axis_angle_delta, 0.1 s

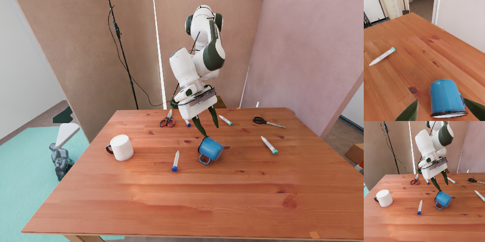R 637 -55 120, 38 38 -85, 71 -70 0, 84. Camera 1112 -184 490, -83 1 -55, 3 100 -4

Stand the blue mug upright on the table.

position: 0.2 -1.6 -0.1; rotation: 0.03 0.43 0.90 1.0
